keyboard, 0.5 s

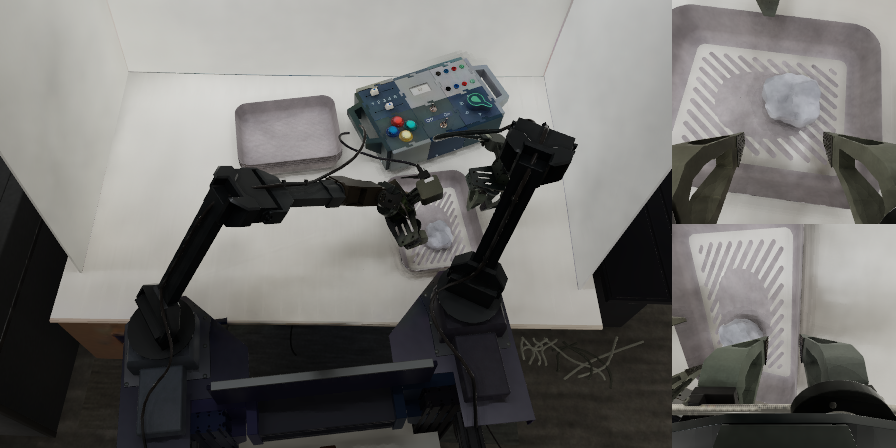R 320 1158 721, -33 94 -7, 94 33 12, 30. L 182 1165 670, 51 85 13, 27 -1 -96, 68. Camera 1233, 0 86 50, 100 0 0

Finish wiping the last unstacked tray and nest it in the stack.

L> f1 s1
